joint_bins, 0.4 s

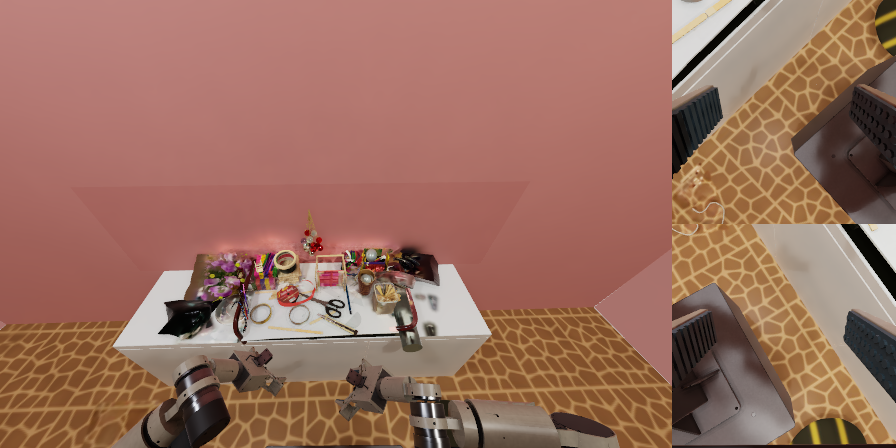R joints 130 -92 2 85 19 -62 -149, 332 -33 128, 25 43 -87, 86 -50 0, 76. L joints -85 -97 148 -112 18 88 -9, 371 174 144, 30 -27 -91, -67 -75 0, 76. Base. Head 0 39. Camera 124 -2 899, 77 -1 -63, 0 -100 0

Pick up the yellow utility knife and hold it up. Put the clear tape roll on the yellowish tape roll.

128 128 128 128 128 128 128 255 128 128 128 128 128 128 128 255 144 125 128 128 128
